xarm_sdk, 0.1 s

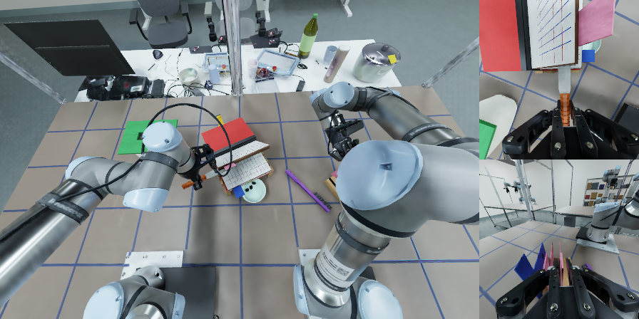R 437 -467 171, -81 -41 -42, -45 89 0, 21. L 384 151 197, 0 0 -100, -91 -41 0, 21. Camera 181 -34 810, 42 3 -91, -2 -100 -5
right.set_servo_cartesian([436.7, -466.8, 171.2, -179.6, -65.1, -153.7])
right.set_gripper_position(208)
left.set_servo_cartesian([383.9, 151.0, 197.3, 179.9, -0.2, -65.5])
left.set_gripper_position(200)

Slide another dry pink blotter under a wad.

right.set_servo_cartesian([436.5, -467.7, 170.4, -179.8, -65.3, -153.5])
right.set_gripper_position(194)
left.set_servo_cartesian([383.9, 151.2, 197.3, 179.9, -0.2, -65.5])
left.set_gripper_position(0)
